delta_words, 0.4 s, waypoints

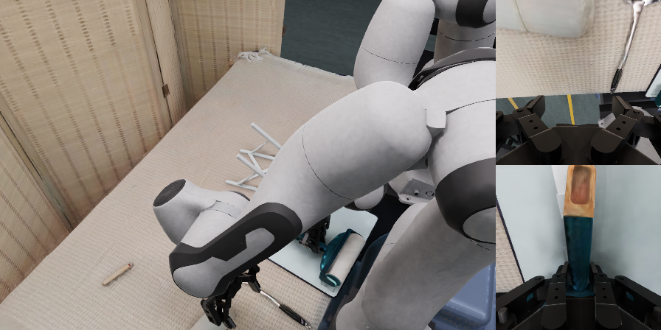R 190 917 507, 22 96 -16, 57 0 82, 24. L -8 817 302, 39 88 -27, 57 0 82, 85. Camera 959, 0 76 65, 100 0 0

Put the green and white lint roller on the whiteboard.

R down 13 near 3 open 28 L near 1 tipaway 0
